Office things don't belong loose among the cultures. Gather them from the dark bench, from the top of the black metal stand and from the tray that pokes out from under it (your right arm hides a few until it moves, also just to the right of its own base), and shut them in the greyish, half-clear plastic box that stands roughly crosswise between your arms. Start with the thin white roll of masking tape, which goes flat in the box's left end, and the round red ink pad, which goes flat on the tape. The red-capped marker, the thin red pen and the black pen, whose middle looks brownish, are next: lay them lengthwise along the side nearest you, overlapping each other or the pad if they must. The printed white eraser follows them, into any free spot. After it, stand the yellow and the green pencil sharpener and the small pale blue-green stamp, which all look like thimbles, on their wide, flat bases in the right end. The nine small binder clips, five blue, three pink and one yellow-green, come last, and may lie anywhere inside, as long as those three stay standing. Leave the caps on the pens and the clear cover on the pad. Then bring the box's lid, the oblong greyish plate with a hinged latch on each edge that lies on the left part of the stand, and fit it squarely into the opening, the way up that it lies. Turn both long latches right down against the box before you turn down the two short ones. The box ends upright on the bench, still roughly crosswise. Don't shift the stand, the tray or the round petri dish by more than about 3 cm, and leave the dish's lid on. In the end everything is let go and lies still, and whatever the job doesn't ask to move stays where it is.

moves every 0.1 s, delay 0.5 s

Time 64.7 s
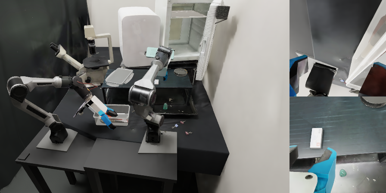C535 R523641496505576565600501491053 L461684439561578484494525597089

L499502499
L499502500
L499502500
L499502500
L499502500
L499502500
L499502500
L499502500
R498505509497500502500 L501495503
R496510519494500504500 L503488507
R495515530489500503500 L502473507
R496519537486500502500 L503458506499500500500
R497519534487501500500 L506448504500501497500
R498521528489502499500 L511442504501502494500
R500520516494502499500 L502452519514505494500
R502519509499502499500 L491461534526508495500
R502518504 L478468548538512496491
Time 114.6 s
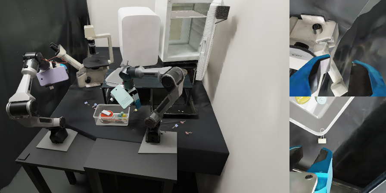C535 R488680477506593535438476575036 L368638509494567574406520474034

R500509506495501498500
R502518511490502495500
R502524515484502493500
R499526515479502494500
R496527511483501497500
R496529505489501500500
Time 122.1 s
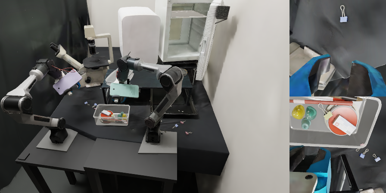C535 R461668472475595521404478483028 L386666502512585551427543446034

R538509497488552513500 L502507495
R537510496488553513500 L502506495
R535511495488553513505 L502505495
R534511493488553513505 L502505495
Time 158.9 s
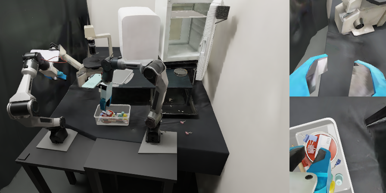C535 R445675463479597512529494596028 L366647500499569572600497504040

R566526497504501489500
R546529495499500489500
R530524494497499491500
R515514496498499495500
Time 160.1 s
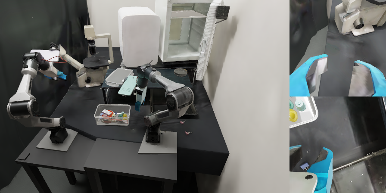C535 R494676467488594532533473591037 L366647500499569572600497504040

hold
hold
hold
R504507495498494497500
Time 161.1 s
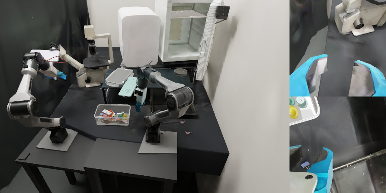C535 R495678466489595530528474592037 L366647500499569572600497504040

R503517489481492496500
R498517494485499498500
R495516498492501500500
R495511501497501501500
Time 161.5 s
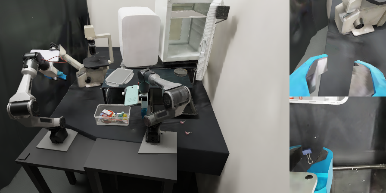C535 R502687460496598519494481598037 L366647500499569572600497504040

R496507499
R497503498498501501469
R498502496498501501469
R498502496498501501483
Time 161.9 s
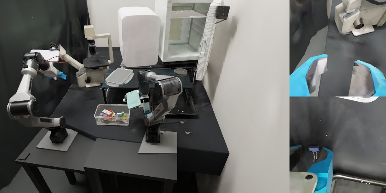C535 R505694456501600502482498598037 L366647500499569572600497504040

R498502496498502500490
R498501496498502500490
R499501497498501500490
R499501497
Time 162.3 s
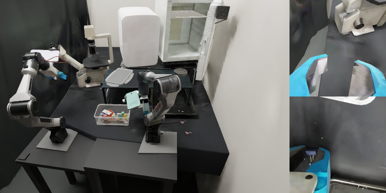C535 R504695458500600503482497598020 L366647500499569572600497504040

R499501497
R499501497
R499501497
R499501497
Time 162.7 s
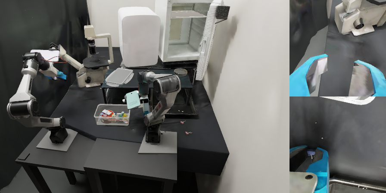C535 R504695458500600502482498598017 L366647500499569572600497504040

R499501497
R499501497
R499501497
R499501497
R499490499505501501490
R498478501511502502490
R501478502513501505490
R505481506513500507490
R489479510511501512490
R470474511510502518490
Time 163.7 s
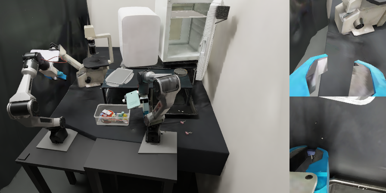C535 R504695458500600502482498598017 L366647500499569572600497504040

R460466516507512518490
R460460523504520515490
R465451541504528511490
R470447553503531507490
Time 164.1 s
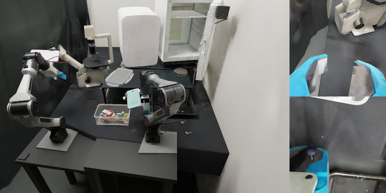C535 R503690458493599513485486598017 L366647500499569572600497504040

R463453551503523504490
R456461544503514502490
R443477520501502500490
R433487504499494499490
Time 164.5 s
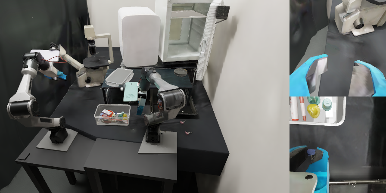C535 R492683461479596520498480598017 L366647500499569572600497504040

R432498483497487498490
R436504470497484498490
R454510467496485496490
R468513470497488495490
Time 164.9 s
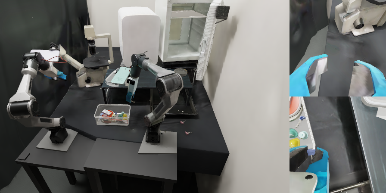C535 R478669475477594524526482595017 L366647500499569572600497504040

R484519486499494496490
R495524499501498498490
R498523506
R498520508503500501490
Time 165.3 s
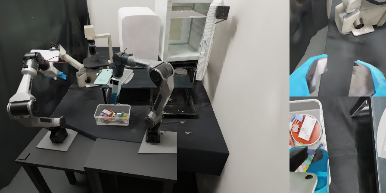C535 R453670468478597513511489599017 L366647500499569572600497504040

R497509509503499501490
R497501509503499502490
R498496508504499502490
R498495508504499502490
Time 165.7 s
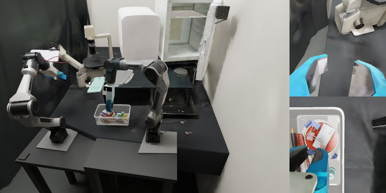C535 R449679461483598507503494600017 L366647500499569572600497504040

R498494507503499501514
R498493507503499501513
R498494506503499502509
R498494505503500501500
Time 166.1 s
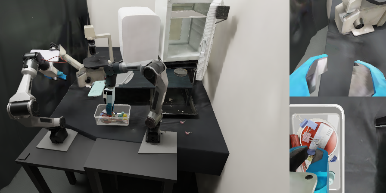C535 R449684461483598507504494600017 L366647500499569572600497504040

R498495505
R499496503
R499498501
hold
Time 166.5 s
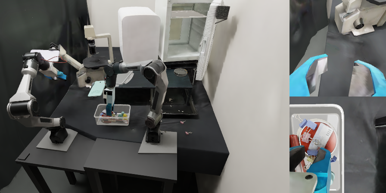C535 R448684462483598507504493600028 L366647500499569572600497504040

hold
hold
R498489499500498500500
R497479499
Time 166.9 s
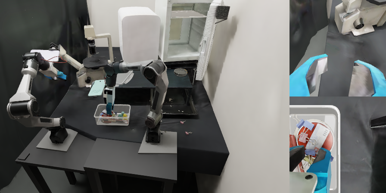C535 R448683463482598509503491600028 L366647500499569572600497504040

R507475500499504501500
R518476500497511502500
R538482503494525505500
R552485507492537507500
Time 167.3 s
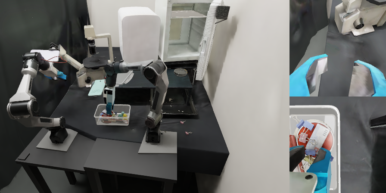C535 R448683463482598510504491599028 L366647500499569572600497504040

R561491505492545510500
R565495502493547510500
R564500500495548510500
R562503500496548510500
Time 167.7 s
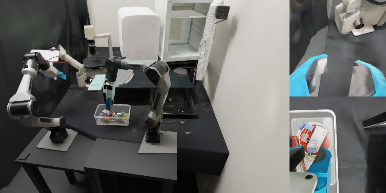C535 R448675465479597512507490599028 L366647500499569572600497504040

R561510498497549509505
R560514496497549508505
R559520492495549507500
R558523491494548506500
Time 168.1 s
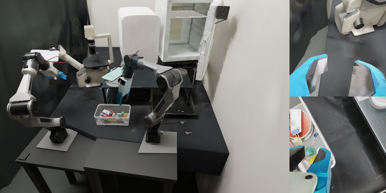C535 R469669470475595520557497582028 L366647500499569572600497504040

R549524488494542505500
R539523486494536505500
R526518488495526504500
R517514491496519504500
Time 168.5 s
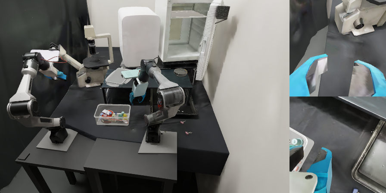C535 R487670472480592532589504545033 L366647500499569572600497504040

R507508494497511503500
R501506496498505502500
R497504497498502502500
R497504497
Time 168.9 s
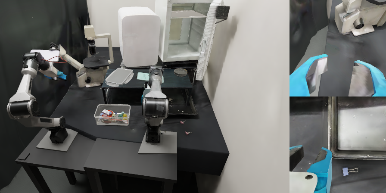C535 R506676471494593537600508496033 L366647500499569572600497504040

R497504497
R497504497
R497504497
R498503498
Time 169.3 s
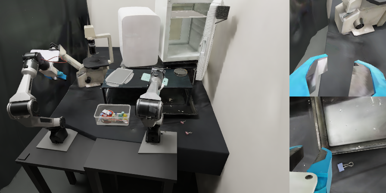C535 R511678470498593536598510480033 L366647500499569572600497504040

R498502498
R499502499
R498502499
hold
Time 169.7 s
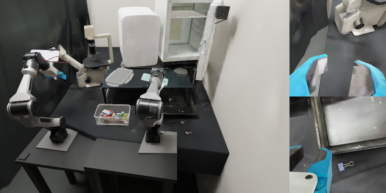C535 R511678470498593536597510480033 L366647500499569572600497504040

hold
hold
hold
R504500501500512504500
R510501502499525508500
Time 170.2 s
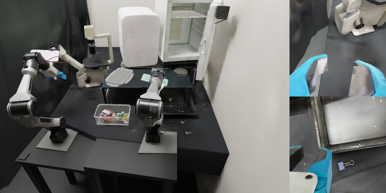C535 R511679469497594535597510479033 L366647500499569572600497504040

R515502502498538512500
R517502502497544514500
R518503502498547516500
R518503502498548516500
R519503501498547516505
R520503501498547516505
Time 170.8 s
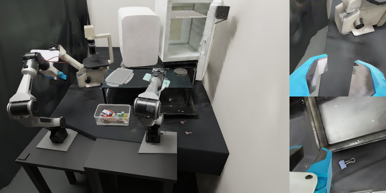C535 R512679470498594535592515465033 L366647500499569572600497504040

R517503500499537513500
R512503499499528510500
R506502499499515506500
R502500500500507503500
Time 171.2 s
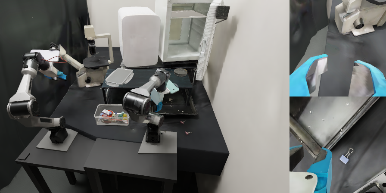C535 R519680471500594533559527424034 L366647500499569572600497504040

R501500499500503501500
hold
hold
R505502491499502497500
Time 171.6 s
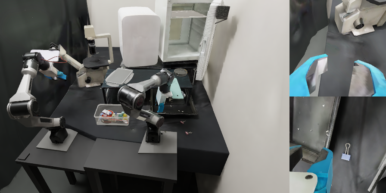C535 R524681471500595532520531407037 L366647500499569572600497504040

R511504483498502494500
R515506476497502490500
R518507472497501488500
R515513468494500489500
R512518466491500492500
